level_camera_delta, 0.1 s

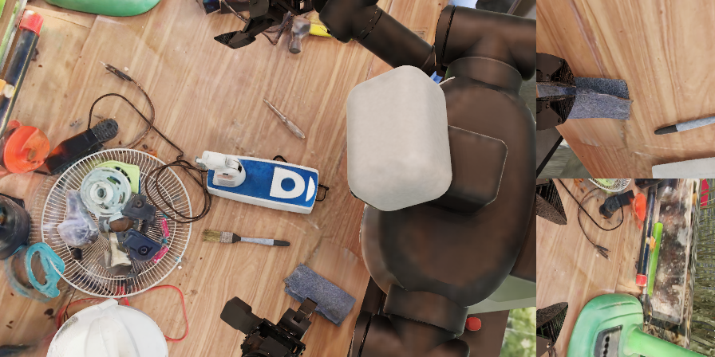R -116 1337 664, -82 56 4, 3 -3 100, 92. L 91 1513 68, 35 84 41, 43 -53 73, 8. Camera 1552, 0 97 23, 100 0 0

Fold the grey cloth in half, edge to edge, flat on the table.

L499500498500500500492
